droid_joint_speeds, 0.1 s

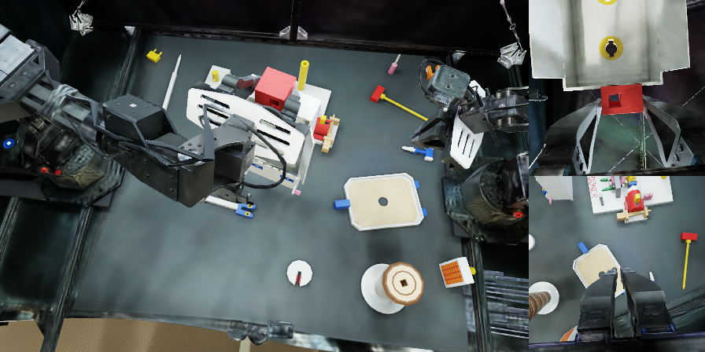R joints 0 -46 46 -12 59 25, 33 -234 211, 18 51 -84, 94 -34 0, 3. L joints -25 12 -22 59 100 95, 0 31 375, 81 -29 -52, 34 94 0, 45. Camera -305 21 802, 38 2 -93, 9 -100 1

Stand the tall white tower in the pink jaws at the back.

[0.00, 0.00, 0.00, 0.00, 0.00, 0.00, 0.96, 0.12, 0.16, 0.05, 0.42, -0.11, -0.08, 1.00]
